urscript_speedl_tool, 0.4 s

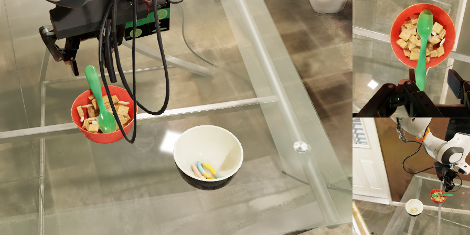R -148 597 664, 0 100 0, -92 0 -40, 50. Camera 721, 0 74 67, 100 0 0

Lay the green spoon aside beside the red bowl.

speedl(in_tool([-0.067, -0.011, 0.061, 0.01, -0.01, 0.02]), a=5)
rq_move(108)
